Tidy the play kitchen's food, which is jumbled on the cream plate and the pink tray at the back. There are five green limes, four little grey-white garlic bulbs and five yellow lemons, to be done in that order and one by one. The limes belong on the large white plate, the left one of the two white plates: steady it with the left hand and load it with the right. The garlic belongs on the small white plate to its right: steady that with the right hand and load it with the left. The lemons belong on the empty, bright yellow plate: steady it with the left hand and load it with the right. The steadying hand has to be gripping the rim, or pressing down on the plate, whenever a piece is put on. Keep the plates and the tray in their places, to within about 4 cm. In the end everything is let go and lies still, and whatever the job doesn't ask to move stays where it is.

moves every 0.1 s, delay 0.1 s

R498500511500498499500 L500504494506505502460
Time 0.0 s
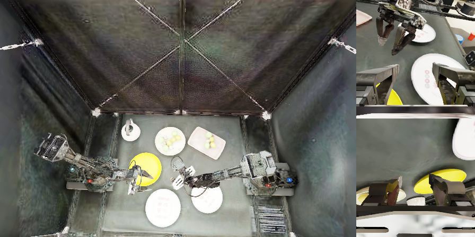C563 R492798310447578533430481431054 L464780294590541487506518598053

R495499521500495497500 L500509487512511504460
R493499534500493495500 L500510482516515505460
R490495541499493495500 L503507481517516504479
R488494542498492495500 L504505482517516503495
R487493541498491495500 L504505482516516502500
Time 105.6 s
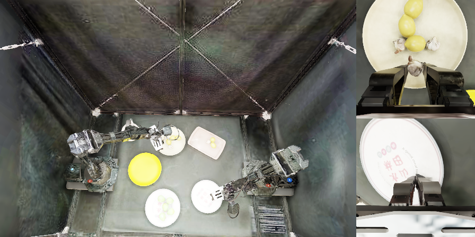C563 R550811283464592485586539533000 L473799361533594512465500594022

R509506503501500497500 L508498489500502499490
R509506503501500497500 L516497478500503499490
R509506503501500497500 L523496470500505498490
R509506503501500497500 L526496469501506497490
R509506503501500497500 L529494471501506496490
R509506503501500497500 L529496471501506496490
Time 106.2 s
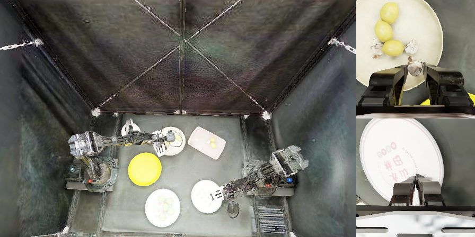C563 R550811283464592485586539533000 L481799349536593510470501596022

R509506503501501497500 L529497471501506496490
R509506503501500497500 L529497471501506495490
R509506503501500497500 L529498471501507495490
R508506503501500497500 L529498471501507495490
R509506503501500497500 L529499471500507495490
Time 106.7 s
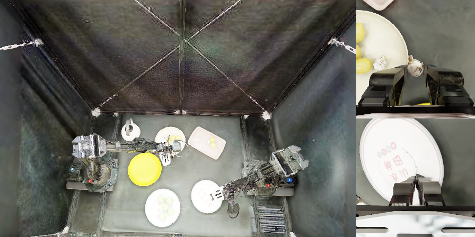C563 R550811283464592485586539533000 L490798337541591507479502598022

R509506503501500497500 L530498470500507495490
R508506503501500497500 L529499470500507495490
R509506503501500497500 L529498469500507495490
R509506503501500497500 L529499469500507495490
R509506503501500497500 L530498469500507494490
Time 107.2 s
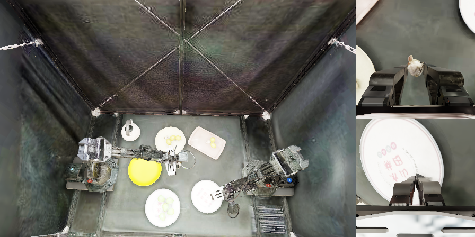C563 R550811283464592485586539533000 L501798323547588502490503599022

R508506503501500497500 L530498469501507494490
R508506503501500497500 L529498469500507494490
R509506503501500497500 L529498468500508494490
R509506503501500497500 L530497469500508494490
R509506503501500497500 L530497469501508494490
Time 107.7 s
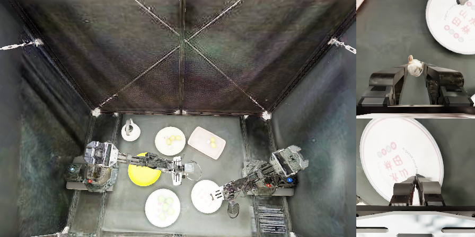C563 R550811283464592485586539533000 L512799308553585497502503600022

R509506503501500497500 L530498468501507495490
R509506503501500497500 L530497468500507494490
R509506503501500497500 L530496468500507494490
R509506503501500497500 L529496468500506495490
R509506503501500497500 L529496468500506495490
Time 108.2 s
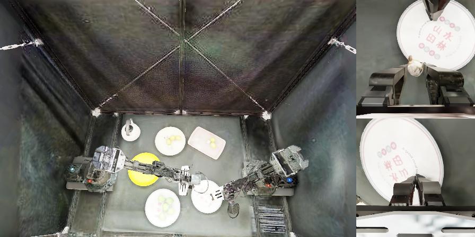C563 R550811283464592485586539533000 L523800294557582491512502599022

R509506503501500497500 L529498468500506495490
R508506503501500497500 L529500468500506495490
R509506503501501497500 L527504471501505496490
R509506503501500497500 L525505475501504496490
R509506503501500497500 L520504481500503497490
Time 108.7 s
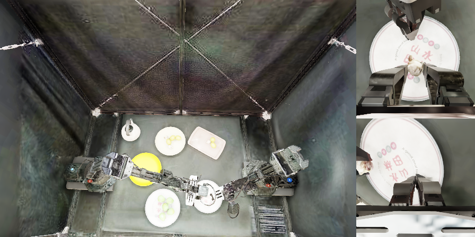C563 R550811283463592485586539533000 L533803281560579487520501598022

R508506503501500497500 L516505488500502497490
R508506503501500497500 L513506493
R509506503501500497500 L511506495
R509506503501500497500 L511504496
R509507503501500496500 L510500496
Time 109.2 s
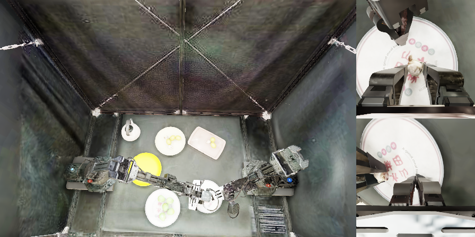C563 R550811283463592485586540533000 L536808278560579487522500598022

R509506503501500496500 L509498496
R509506503501501497500 L508498497
R509506503501501497500 L508500498
R509506503501500496500 L508500497
R509506503501500497500 L509498497
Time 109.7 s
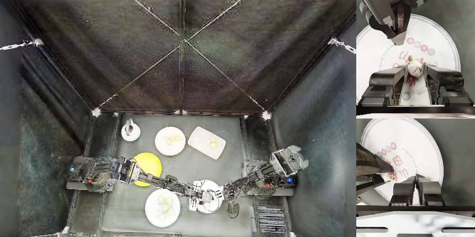C563 R550811283463592485586540533000 L537811278560579487522500598022

R509506503501501497500 L507497498499501498518
R509506503501501497500 L505497498499501498518
R509506503501500497500 L505497499499500498515
R509506503501500496500 L504497499
R509506502501500496500 L504496499
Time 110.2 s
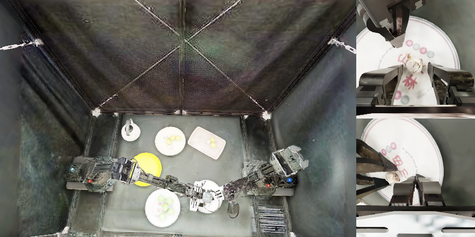C563 R550811283463592485586540533000 L538811277561578486522501598039

R509506503501500497500 L503497499
R509506503501500496500 L503496499
R509506503501500496500 L502497500
R509506503501501497500 L502498500
R508506503501501497500 L501498500
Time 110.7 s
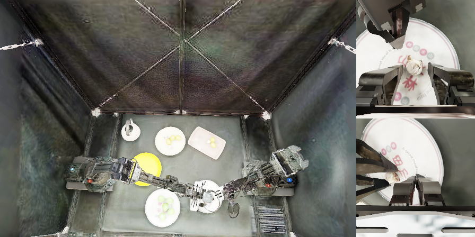C563 R550811283463592485586540533000 L539811277561578486522501598039

R509506503501500496500
R509506503501500496500
R508506503501500497500
R508506503501501497500
R509506503501501497500
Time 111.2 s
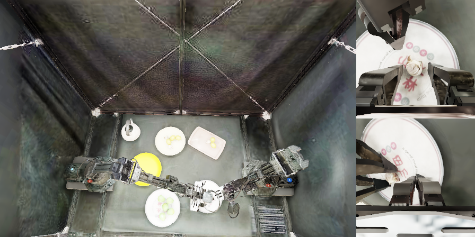C563 R550811283464592485586539533000 L539811277562577485522501598039

R509506503501500497500
R508506503501500497500
R509506503501500496500
R509506503501500496500
R509506503501500497500
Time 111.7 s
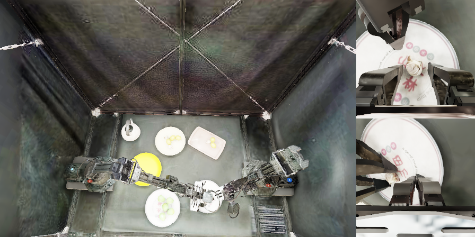C563 R550811283464592485586539533000 L539811277562577485522501598039

R509506503501501497500
R508506502501501497500
R509506503501500496500
R509506503501500496500
R509506502501500497500
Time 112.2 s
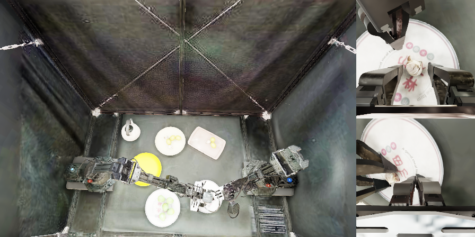C563 R550811283464592485586539533000 L539811277562577485522501598039

R509506503501501497500
R508506502501500497500
R509506503501500496500
R509506503501500496500
R509506503501500497500
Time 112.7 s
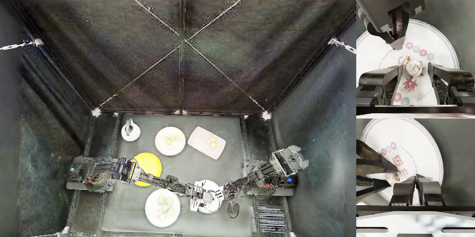C563 R550811283464592485586539533000 L539811277562577485522501598039

R508506503501501497500
R509506502501500497500
R509506502501500497500
R509506502501500496500
R508506503501500497500 L497490502
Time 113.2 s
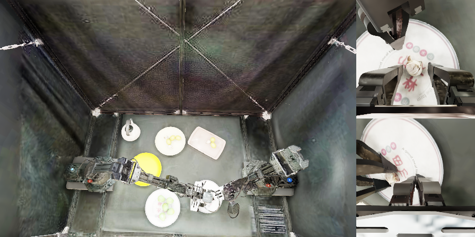C563 R550811283463592485586539533000 L539811277562577485522501598039

R508506502501500497500 L493479504
R508506502501500497500 L487475514500495501500
R509506502501500497500 L483475523500491502500
R508506503501501497500 L480483532499485502500
R509506503501501496500 L479489538500482503500
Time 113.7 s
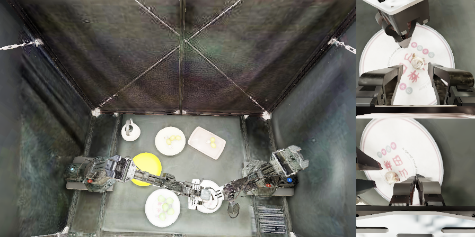C563 R550811283463592485586539533000 L535802281562578489515502599039

R509506503501500496500 L480495540500480503500
R508506502501500497500 L480498539501479504500
R509506503501501497500 L481499538501478504500
R509506503501501497500 L482500537500478504500
R508506502501500497500 L482501536500478504500
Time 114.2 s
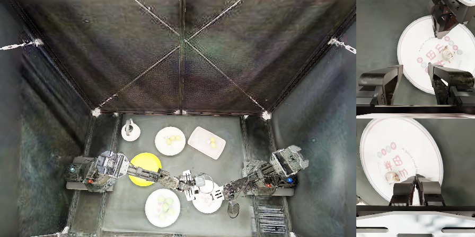C563 R550811283463592485586539533000 L526799297559581509478505597039

R508506502501500497500 L482501536500478504500
R508506502501500497500 L482501535501478504511
R509506503501500496500 L482502534501477504511
R509506503501500496500 L482502534500477504506
R509506503501500497500 L481502534500477504500
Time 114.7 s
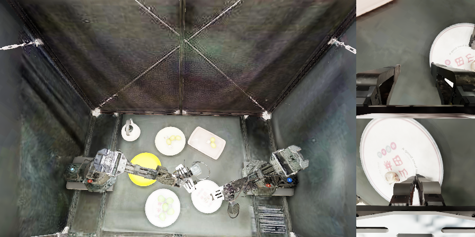C563 R550811283463592485586539533000 L520798310549583526446506584049

R509506503501501497500 L481501535500477504500
R509506503501501497500 L481501535500477505500
R508506502501500497500 L481500536500476505500
R508506502501500497500 L483498535499476503500
R509506503501500496500 L483499536499476503500
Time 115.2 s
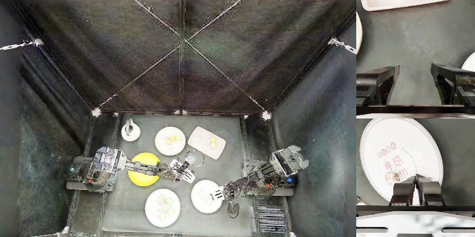C563 R550811283463592485586539533000 L512798323532586539420503560049

R509506502501500497500 L483498536499476503500
R509506502501500497500 L483498535500478503500
R509506503501500497500 L485499532500481503500
R509506503501500496500 L486501528500484503500
R509506503501500497500 L491502518500490503500
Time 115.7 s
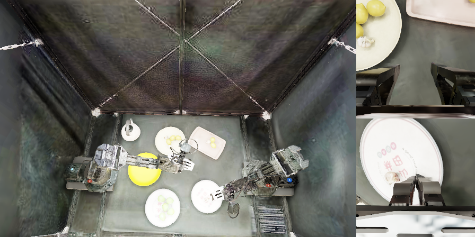C563 R550811283463592485586539533000 L505796336517588545406502533049

R509506502501501497500 L492503515500493502500
R508506502501501497500 L493504513500494502500
R509506502501500497500 L492504514500493502500
R508506502501500497500 L492503514500493502500
R509506503501500496500 L494503513501494502500
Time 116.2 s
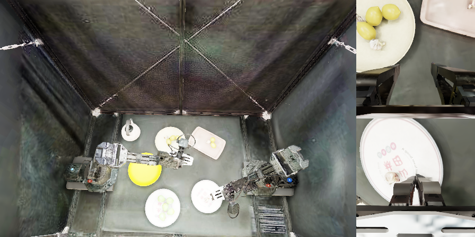C563 R550811283463592485586539532000 L503796340513589545403501525049

R508506502501500497500 L494502513501495502500
R509506502501500497500 L495502512501495502500
R509506502501500497500 L495503512501495502500
R508506502501500497500 L496503509501496501500
R508506502501500496500 L497504506500497501500
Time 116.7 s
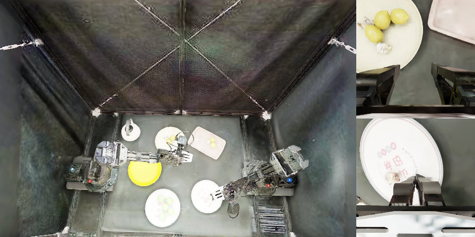C563 R550811283463592485586539533000 L501796344510589545402500520049

R508506502501500496500 L497504505
R509506502501500496500 L497504504
R508506502501500497500 L498503504
R508506502501500497500 L498503504
R508506502501500497500 L498503504
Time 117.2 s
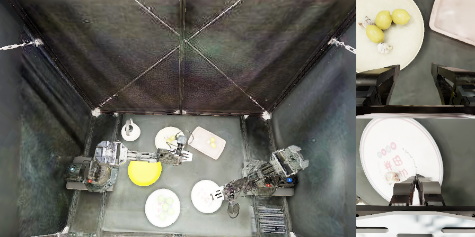C563 R550811283463592485586539533000 L501796344509589545402500520049

R508506502501501497500 L499503503
R508506502501500497500 L499503502
R508506502501500497500
R508506502501500497500
R508506502501500497500
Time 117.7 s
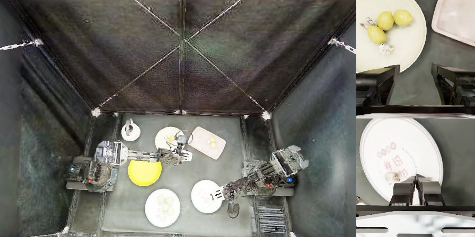C563 R550811283463592485586539533000 L500797345508589546402499519049

R508506502501500497500
R508506502501500497500 L490503505
R508506502501500497500 L479507510
R509506502501500496500 L470509515
R508506502501500497500 L466509517
R508506502501500497500 L470509516
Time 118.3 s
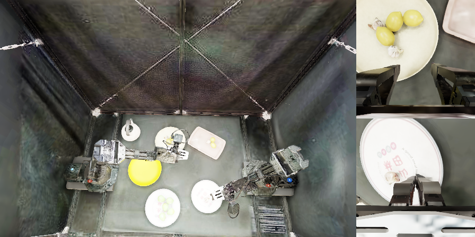C563 R550811283463592485586539533000 L493800349508589546402499518049

R508506503501501497500 L474509513
R508506502500501497500 L481509510
R508506502501500497500 L485510508
R509506503501500496500 L491511507
R508506502501500497500 L494513507
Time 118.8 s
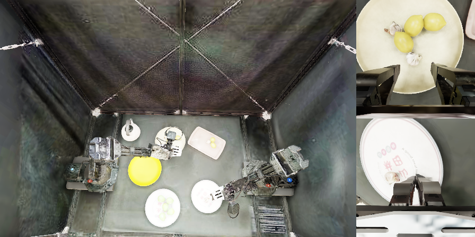C563 R550811283463592485586539533000 L486804354508588546402500518049

R509506503501500497500 L496516506
R509506503501501496500 L495519506
R509506502501500496500 L495519507
R508506502501500497500 L495519507
R508506503501500497500 L495514504
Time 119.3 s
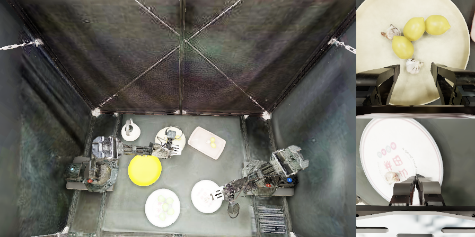C563 R550811283464592485586539533000 L487809357509588546402501518049

R508506503501501497500 L495509501
R508506502501500497500 L496505499
R509506503501500497500 L495505499
R508506502501500497500 L496504498
R509506503501500497500 L495504499
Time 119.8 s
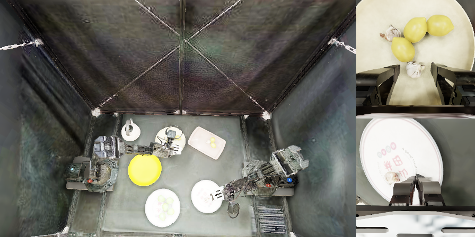C563 R550811283463592485586539533000 L487810358509588546402500518049

R509506502501500497500 L495504498
R509506502501500496500 L497503499
R509506502501500497500 L498502500500500501460
R508506502501500497500 L499501500500500501460
R508506502501500497500 L499500500500500500465
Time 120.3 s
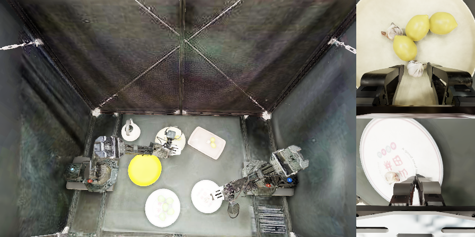C563 R550811283463592485586539533000 L486811358508588546402499519028

R509506502501500496500 L500500499500500500473
R509506502501500496500 L500500499500501500473
R508506502501500497500 L499500500500500500473
R508506502501500497500 L498490498
R509506503501501496500 L495481498
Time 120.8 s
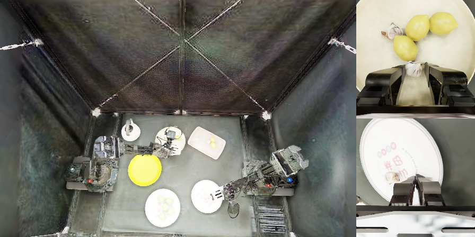C563 R550811283463592485586539533000 L485811358508589546402499518028

R509506503501501496500 L494468496
R508506503501501497500 L493459496
R508506502501501497500 L497469496
R509506502501500496500 L500483497
R509506502501500496500 L501493497
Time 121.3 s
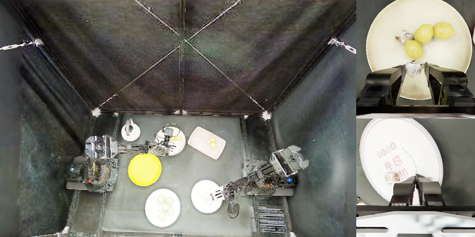C563 R550811283463592485586539533000 L482801357507589546402499517028

R508506503501500497500 L502495497
R508506502501500497500 L503495497
R508506502501500497500 L502495498
R508506502501500497500 L502496498
R508506502501500497500 L502498498
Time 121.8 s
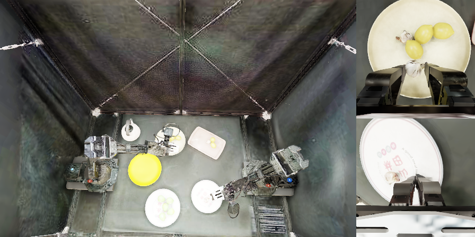C563 R550811283463592485586539533000 L482800357508589546402499518028

R508506502501500497500
R508506502501500497500
R508506502501500497500
R509506502501500496500
R508506502501501497500
R508506502501501497500 L509498490500504500490
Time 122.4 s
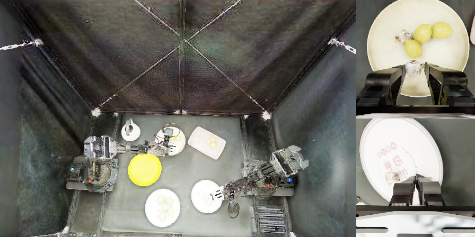C563 R550811283463592485586539533000 L483800357508589546402499518028

R508506502501500497500 L518496480501508499490
R508506502501500497500 L526496471501513499490
R509506503501500496500 L529497468501515499490
R509506503501500497500 L528499470501516499490
R508506502501500497500 L528500470501516499490
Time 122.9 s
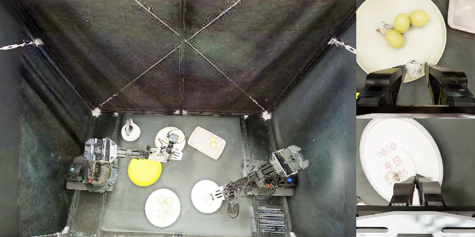C563 R550811283463592485586539533000 L491798345517588544407500536028

R508506503501500497500 L529500470501517498490
R508506502501500497500 L529501470501519498490
R508506502501500497500 L529501469501520498490
R509506502501500496500 L529501469502520498490
R508506502500501497500 L529502469502520498490
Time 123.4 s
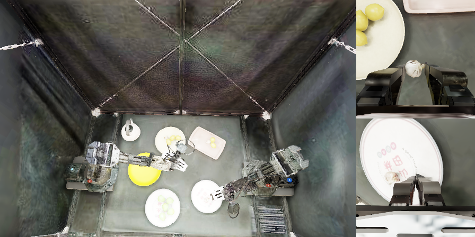C563 R550811283463592485586539533000 L502798332530587539421500561028

R508506503501500497500 L530503468501521498490
R509506502501500496500 L530502469501520498490
R508506502501500497500 L530502468501520497490
R508506502501500497500 L529502468501520497490
R509506502501500497500 L530501467500520497490
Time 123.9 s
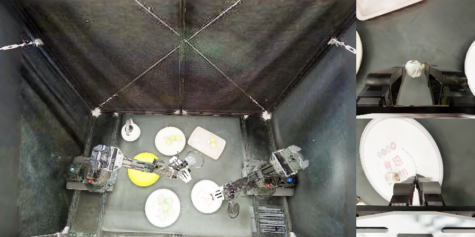C563 R550811283464592485586539533000 L513798320542585531441500581028

R509506503501501496500 L530501467500519498490
R509506502501500496500 L529501467500519498490
R508506502501500497500 L529501467500518498490
R509506502501500497500 L530501466499517497490
R509506502501501497500 L530502467499516497490
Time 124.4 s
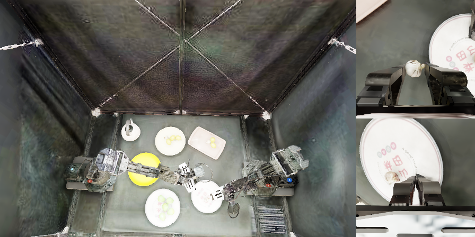C563 R550811283464592485586539533000 L525799305551584516471499596028

R509506502501501496500 L530502467499515497490
R509506503501500496500 L528507469499513498490
R508506502501500497500 L525508473499511498490
R509506503501500497500 L520508480499508498490
R509506503501500497500 L516508486499504497490
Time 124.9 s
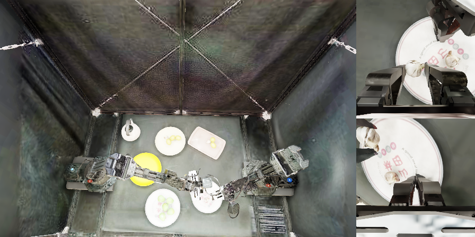C563 R550811283464592485586539533000 L535803293554584506491499600028

R508506502501500497500 L513509491499502497490
R508506502501500497500 L511509494
R509506502501500497500 L510507495
R508506502501500497500 L509504495
R508506502501500497500 L508503496
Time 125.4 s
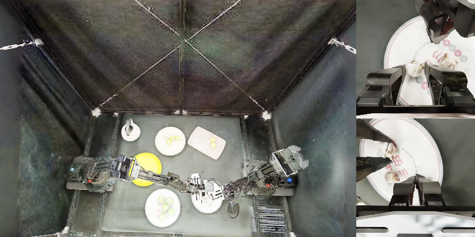C563 R550811283463592485586539533000 L537808291554584505493499600028

R508506502501500497500 L507503496
R508506502501500497500 L507504497
R509506502501500496500 L507504496
R509506502501500496500 L507502497
R509506502501500496500 L507498497499500498514
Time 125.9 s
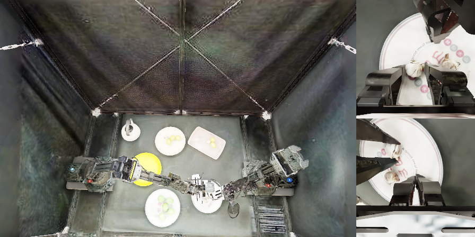C563 R550811283464592485586539533000 L538811291555584505493499600028

R508506503501501497500 L505499498499500498514
R508506502501501497500 L504498498499500499512
R509506503501500497500 L504499500
R508506502501500497500 L504498500
R508506502501500497500 L503498501
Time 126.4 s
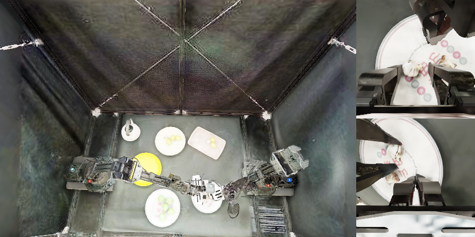C563 R550811283464592485586539533000 L539811290555583504494499600040

R508506502501500497500 L503498501
R508506503501500497500 L502498501
R508506502501500497500
R508506502501500497500 L500499502
R509506502501500496500 L501500502
R509506503501500496500
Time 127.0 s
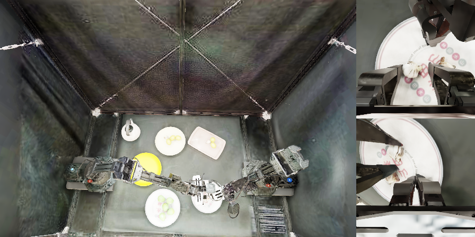C563 R550811283464592485586539533000 L539811290556583504494500600040

R508506503501500497500
R508506503501501497500
R509506502501500496500
R509506502501501496500
R508506502501500497500
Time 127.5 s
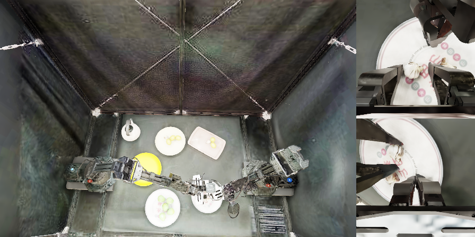C563 R550811283464592485586539533000 L539811290556583504494500600040

R508506502501500497500
R508506503501500497500
R509506502501500497500
R508506502501500497500
R509506502501500496500
R508506503501500497500 L497490501
R508506502501500497500 L494480503
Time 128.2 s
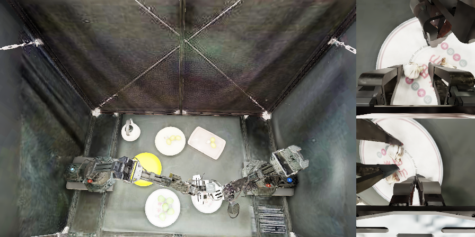C563 R550811283464592485586539533000 L539811290555583504494500600040

R508506502501500497500 L492472513
R508506502501500497500 L491469522
R508506502501500497500 L492477533499500499500
R508506502501501497500 L493483539500501499500
R508506502501501497500 L494489540499501499500
